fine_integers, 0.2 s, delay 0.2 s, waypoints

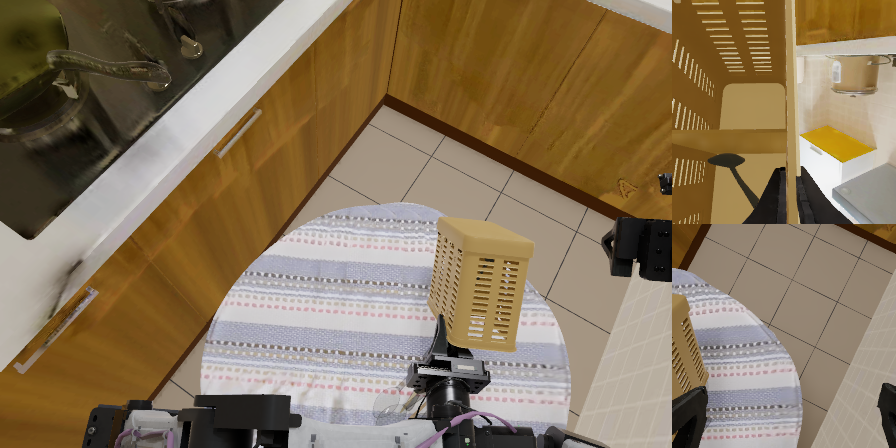R 271 -363 302, 46 -2 -89, -2 -100 2, 90. L 183 -136 163, 98 -1 -21, 2 100 4, 4. Camera 31 13 854, 40 3 -92, 7 -100 0
27055,-36322,30205,30333,-176,7349,8960,18343,-13591,16299,493,17778,258,393

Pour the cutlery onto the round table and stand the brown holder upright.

27059,-36322,30215,30331,-177,7356,8960,22468,-13082,16402,822,17189,2034,0
